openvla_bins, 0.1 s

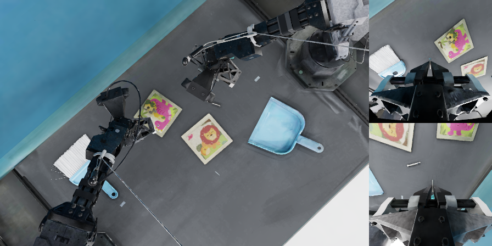R 73 -147 1382, -11 17 98, -85 -52 0, 2. L -152 34 1356, 3 7 100, 95 -31 -1, 2. Camera 1396, 0 -16 -99

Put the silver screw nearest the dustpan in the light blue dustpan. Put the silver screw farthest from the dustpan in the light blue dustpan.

137 133 122 127 131 138 0 128 128 128 128 128 128 0
